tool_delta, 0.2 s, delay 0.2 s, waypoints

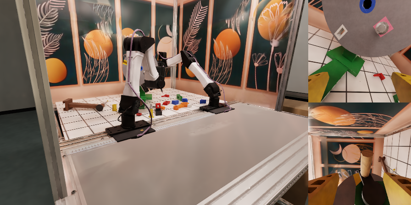R -99 57 1454, -96 -1 -27, -2 100 3, 65. L -25 173 1147, -34 11 94, 81 -47 35, 93. Camera 328, 0 26 96, 100 0 0

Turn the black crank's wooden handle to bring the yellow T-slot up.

R502509518499499504501 L500499499500500499500
